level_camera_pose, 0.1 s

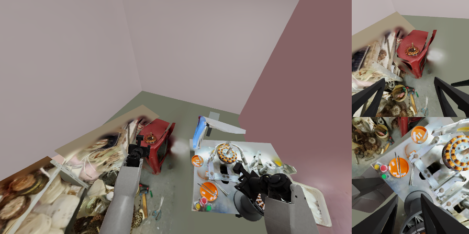R 309 637 189, -27 91 32, 70 -4 71, 41. L -237 723 451, -9 60 79, 99 16 0, 89. Base. Camera 868, 0 70 72, 100 0 0
R577659297473591532570496571041 L441681363491560579599516500089 B500500500

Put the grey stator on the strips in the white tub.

R582654294465586537571499570042
